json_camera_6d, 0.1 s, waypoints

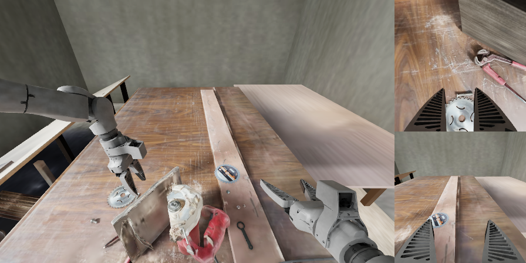R 272 164 507, -3 -20 98, 100 1 4, 119. L -237 216 643, 20 84 50, -12 53 -84, 65. Base. Camera 603, 0 -84 -54
{"right": {"position": [0.272, 0.164, 0.507], "rotation": [0.018, -0.979, -0.202, 0.999, 0.011, 0.036], "gripper": 0.119}, "left": {"position": [-0.237, 0.216, 0.643], "rotation": [0.972, -0.109, -0.210, -0.123, 0.528, -0.840], "gripper": 0.065}, "base": [0.000, 0.000, 0.000]}

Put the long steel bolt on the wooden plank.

{"right": {"position": [0.272, 0.164, 0.508], "rotation": [0.019, -0.979, -0.202, 0.999, 0.012, 0.036], "gripper": 0.119}, "left": {"position": [-0.263, 0.228, 0.633], "rotation": [0.984, -0.150, -0.095, 0.001, 0.540, -0.842], "gripper": 0.066}, "base": [0.000, 0.000, 0.000]}
